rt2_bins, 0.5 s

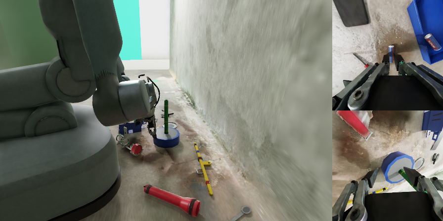R 293 7 97, 36 25 -90, 40 83 39, 73. L 264 386 16, 1 -1 -100, -64 -77 0, 13. Camera -104 -749 558, 49 79 -36, 85 -52 0

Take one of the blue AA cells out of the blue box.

0 104 123 122 150 178 87 68 127 128 128 127 128 128 255
